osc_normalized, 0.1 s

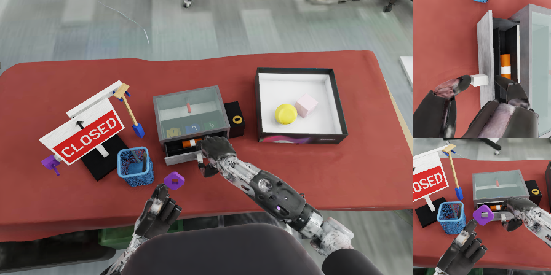R 411 -31 42, 36 32 -88, 92 1 38, 37, tips 19 9 142, 21 70 146, 4 36 88, -12 31 84, -31 31 83. L 280 60 214, 52 -39 76, 79 -13 -60, 2, tips 14 30 138, 12 57 142, 15 37 84, 30 31 80, 47 27 75. Camera 98 -6 766, 46 -7 -89, -16 -99 -1

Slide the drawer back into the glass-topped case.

[0.001, 0.000, 0.029, 0.000, 0.000, 0.000, 0.13, 0.000, 0.000, 0.000, 0.000, 0.000, 0.000, 0.000, 0.000, 0.000, 0.000, 0.000, 0.000, 0.000, 0.000, 0.000, 0.000, 0.000, 0.000, 0.000, 0.000, 0.000, 1.00, 0.000, 0.000, 0.000, 0.000, 0.000, 0.000, 0.000, 0.000, 0.000, 0.000, 0.000, 0.000, 0.000, 0.000, 0.000]
